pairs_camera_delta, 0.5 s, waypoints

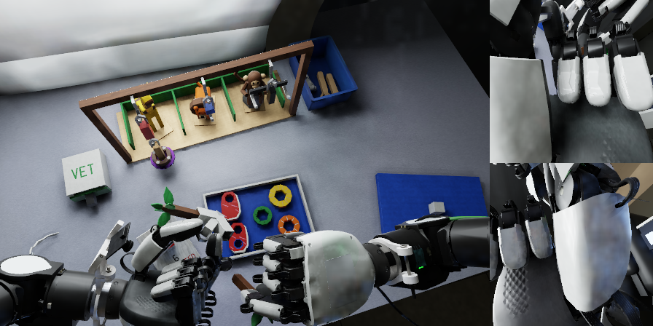R 13 171 443, -71 55 44, 63 21 75, 10, tips 24 90 78, 27 57 83, 23 74 8, 41 72 -2, 58 70 -13. L -50 89 445, 57 -76 32, 80 60 3, 13, tips 34 -91 68, 36 -56 74, 15 -76 6, 30 -74 -6, 46 -72 -18. Camera 636, 0 -37 -93

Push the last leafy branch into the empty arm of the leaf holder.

R: position x=-3 y=-35 z=-7 rotation rx=+5.7 ry=+1.0 rz=+3.9 grip=-10 thumb thumb_x=+0 thumb_y=+1 thumb_z=+0 index index_x=+0 index_y=+0 index_z=+0 | L: position x=+0 y=-1 z=+0 rotation rx=-0.1 ry=+0.8 rz=+0.2 grip=-13 thumb thumb_x=+0 thumb_y=+0 thumb_z=+0 index index_x=+0 index_y=+1 index_z=+0 ring ring_x=+0 ring_y=+0 ring_z=+0
